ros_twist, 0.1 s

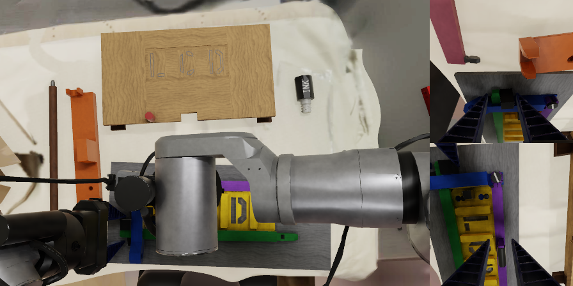R 296 33 54, 0 11 -99, 100 -5 0, 36. L 211 160 8, 0 -30 -95, 100 -1 0, 46. Camera 304 1 749, 10 -3 -100, 0 -100 3

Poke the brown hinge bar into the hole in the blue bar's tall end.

right_twist: {linear: {x: 0.027, y: -0.119, z: 0.050}, angular: {x: -0.03, y: 0.02, z: -0.29}}
right_gripper: {position: 0.044}
left_twist: {linear: {x: -0.006, y: 0.007, z: 0.046}, angular: {x: 0.00, y: 0.00, z: 0.00}}
left_gripper: {position: 0.046}
